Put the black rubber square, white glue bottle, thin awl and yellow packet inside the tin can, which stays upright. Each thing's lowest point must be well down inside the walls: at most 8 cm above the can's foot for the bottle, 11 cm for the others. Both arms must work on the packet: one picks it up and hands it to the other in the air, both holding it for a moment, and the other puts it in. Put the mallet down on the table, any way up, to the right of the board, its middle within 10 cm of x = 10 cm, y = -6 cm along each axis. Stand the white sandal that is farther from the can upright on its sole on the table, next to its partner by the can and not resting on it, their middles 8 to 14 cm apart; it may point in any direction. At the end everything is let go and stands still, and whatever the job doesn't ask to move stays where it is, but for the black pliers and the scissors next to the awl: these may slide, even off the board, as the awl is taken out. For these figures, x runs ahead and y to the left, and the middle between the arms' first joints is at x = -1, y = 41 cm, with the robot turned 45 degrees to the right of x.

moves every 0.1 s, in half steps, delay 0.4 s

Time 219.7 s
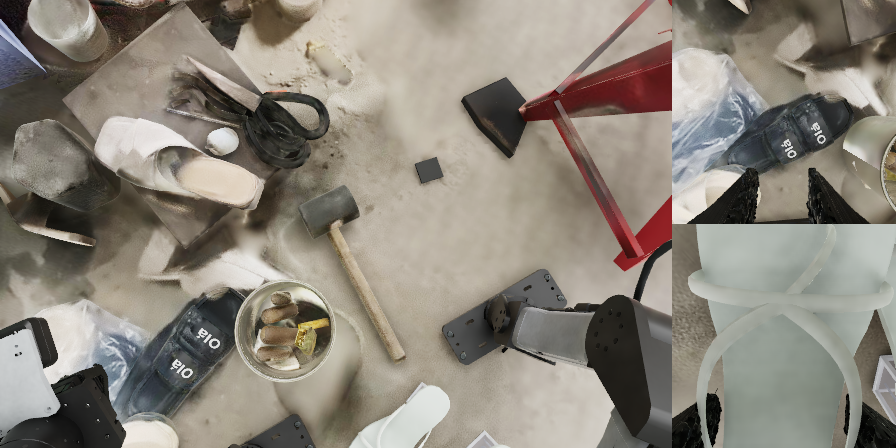C580 R546681186503600507432497573065 L439624229483590539592500539027

R494520474492498507490
R492518473492498507490
R493516476492498507490
R493518476492498507490
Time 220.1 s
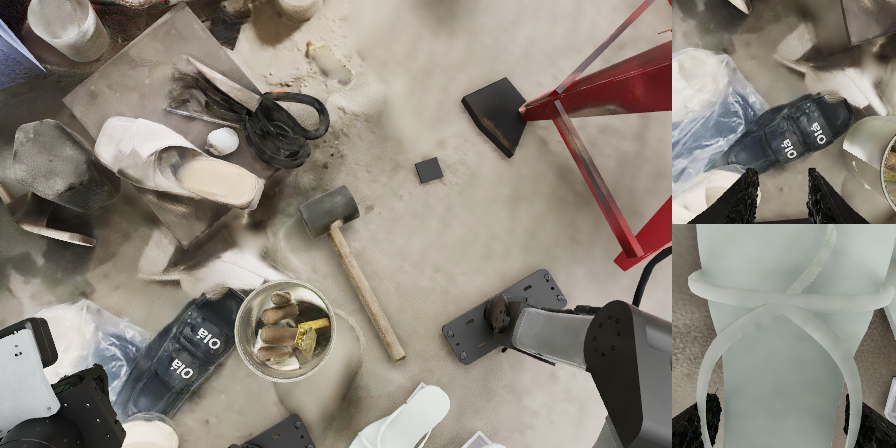C580 R545685185503600505432498573064 L439624229483590539592500539027

R494514478493498508490
R496512482494498506490
R497508485497498505490
R498508487
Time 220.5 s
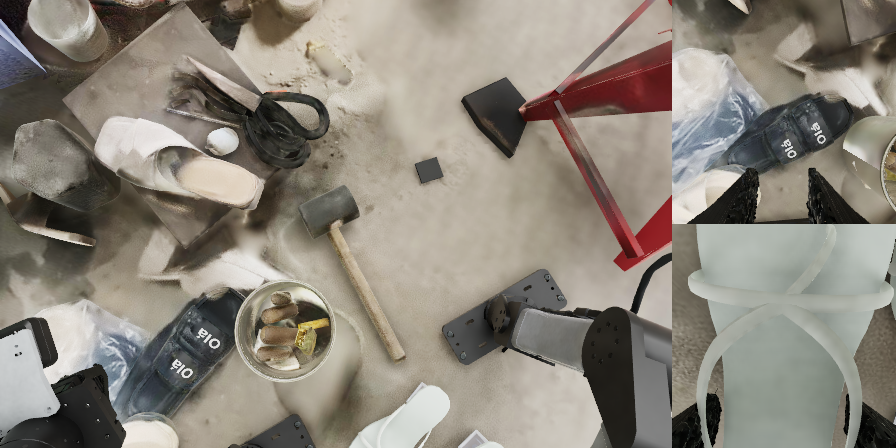C580 R545688184502600504432499573064 L439624229483590539592500539027

R498508487
R498508487
R498506487
R499506488
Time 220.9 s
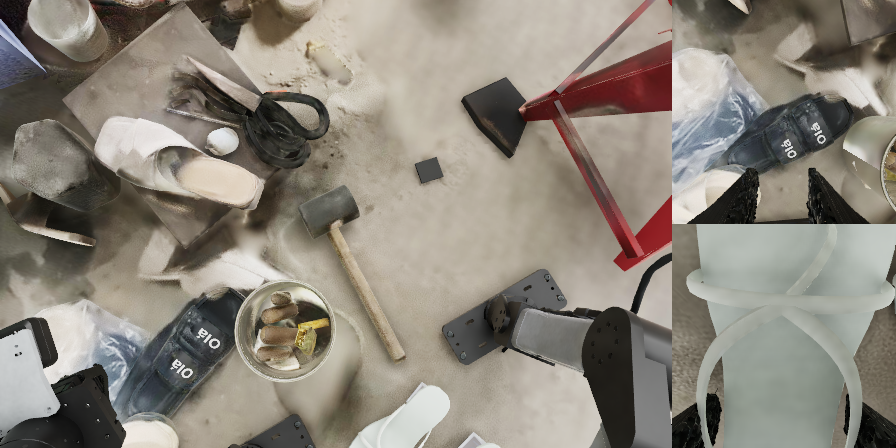C580 R545689183501600502432499573064 L439624229483590539592500539027

R499506490
R499506490
R499506490
R499506490
R500506491
R499506493
R499506493
R499506493
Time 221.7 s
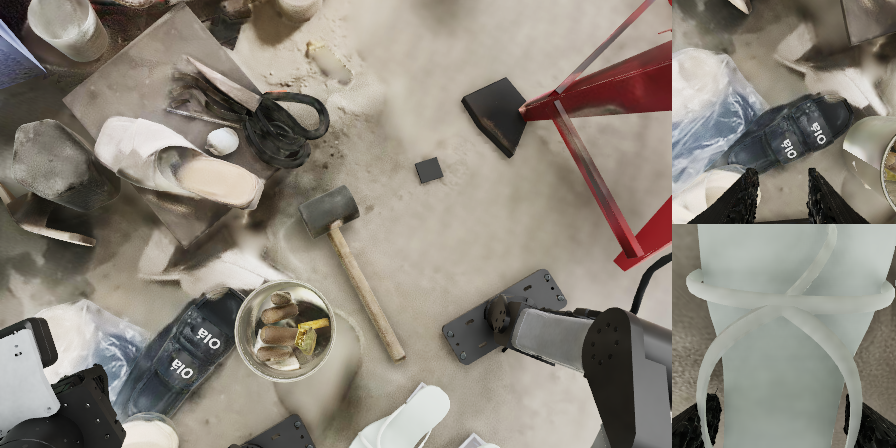C580 R545689183501600502432499573064 L439624229483590539592500539027

R499506493
R499506493
R499506493
R499506493
R499506493
R499506493
R499506493499500502520
R499504493499500502520
R499500493499500502518
R496488495
R495486497
R495486497
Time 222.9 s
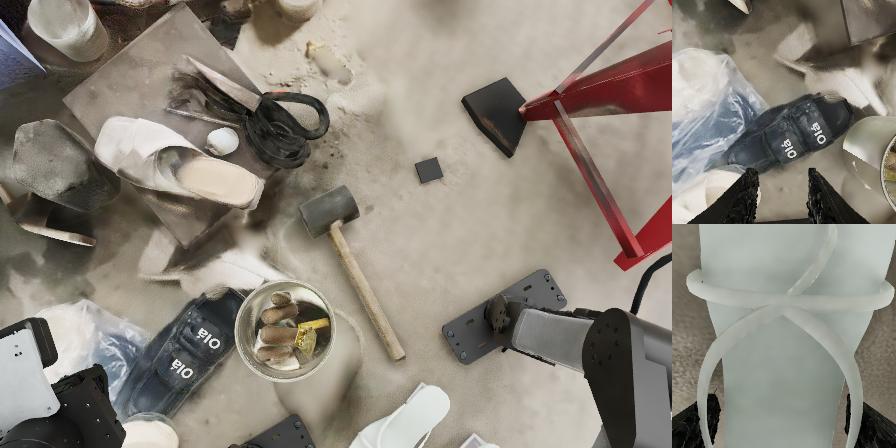C580 R545689182501600502432499573074 L439624229483590539592500539027

R495486497
R495486497
R495486497
R495486497
R495486497
R495486497
R496488498
R497492501
R498494504
R498496504
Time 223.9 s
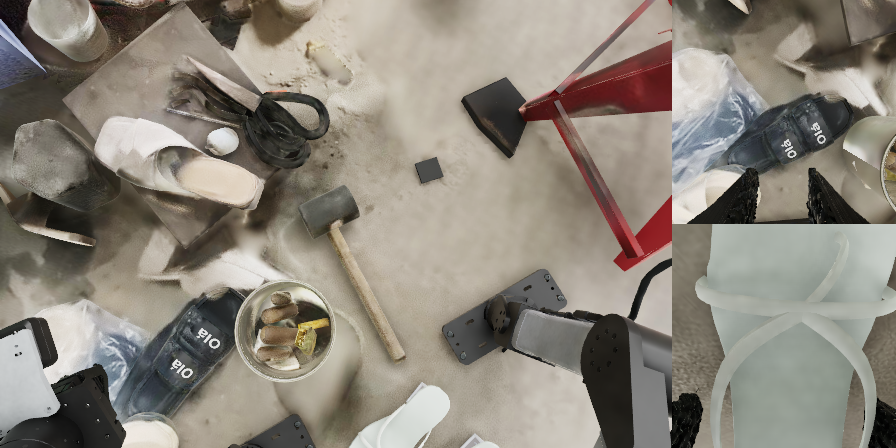C580 R545690181501600502431499573083 L439624229483590539592500539027

hold
hold
hold
hold
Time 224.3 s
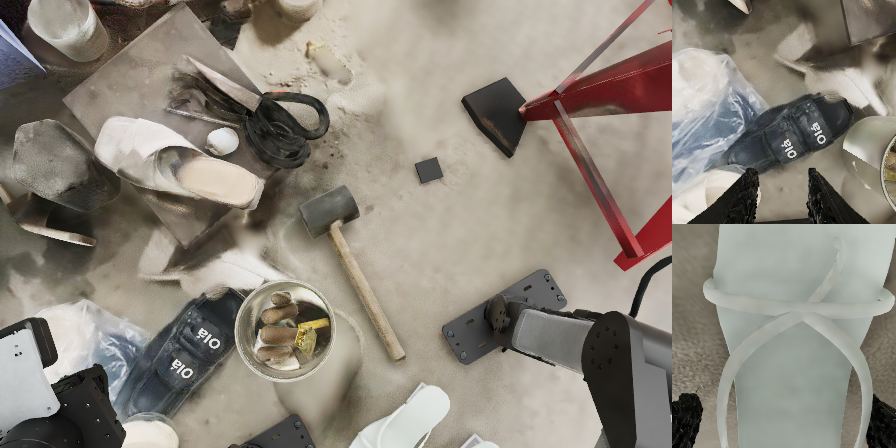C580 R545688181500600501431499573083 L439624229483590539592500539027

R500472500
R500444500
R493412510500506500500
R488400527501512498500
R478420558506522497500
R471444580509530496500
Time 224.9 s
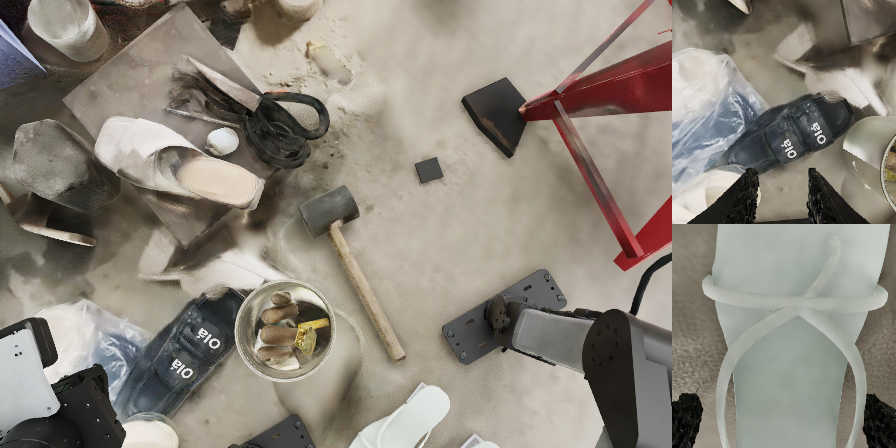C580 R545686181500600501431499573083 L439624229483590539592500539027

R474470577512528495500
R472476573510530494500
R468476572507532495500
R467476566505532496500
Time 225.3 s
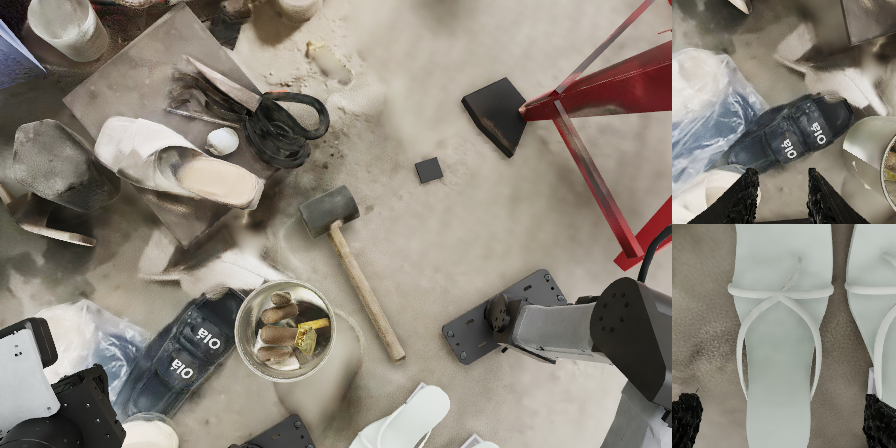C580 R541671183498600496437501578083 L439624229483590539592500539027

R464474567502532496500
R464474567502532496500
R466476563502530496500
R468476564502528496500
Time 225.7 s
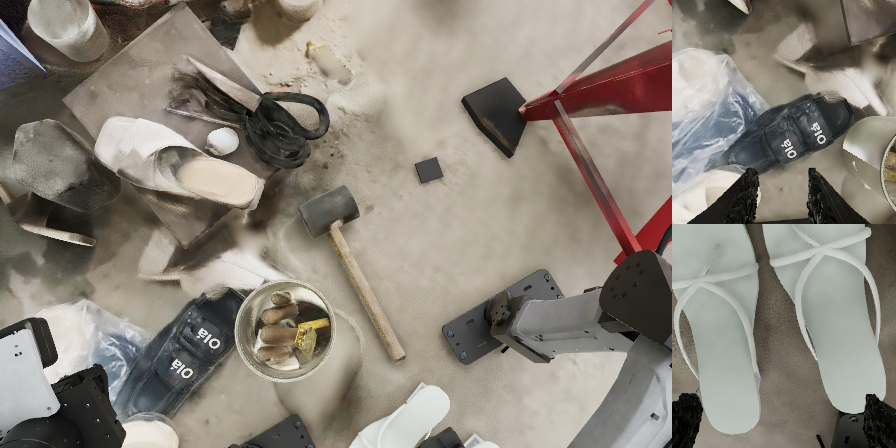C580 R535666194499600500452499588083 L439624229483590539592500539027

R468476567501528498500
R470480564501526498500
R477482567502526496500
R479484573502528496500
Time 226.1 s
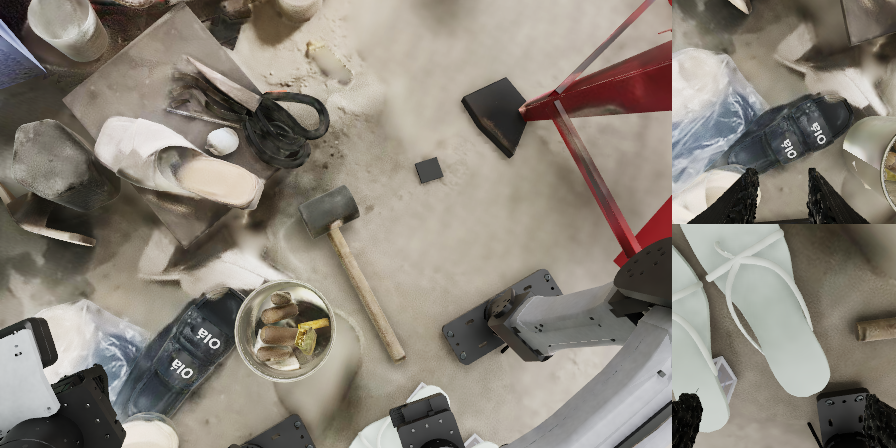C580 R528661205499600500472500596083 L439624229483590539592500539027

R485488567502524496500
R492492570501524498500
R496494575501524498500
R498498572499524497500
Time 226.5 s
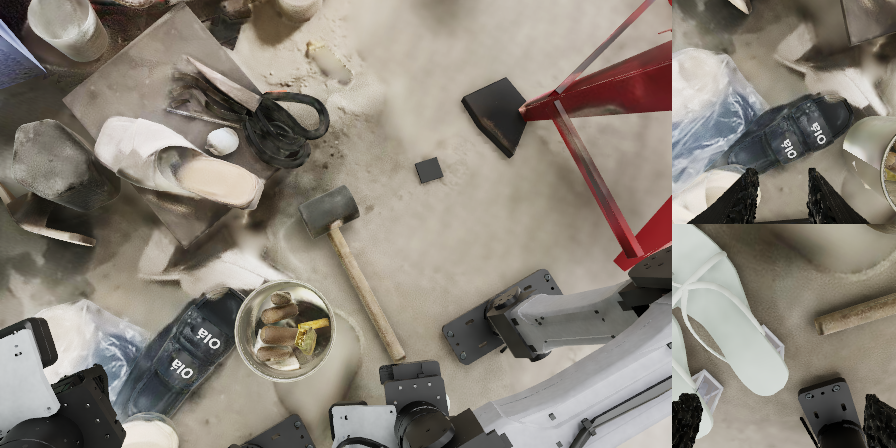C580 R522658216499600500492500600083 L439624229483590539592500539027

R503504574500524496500
R509508575500524496500
R511510572500524496500
R516514575498524495500
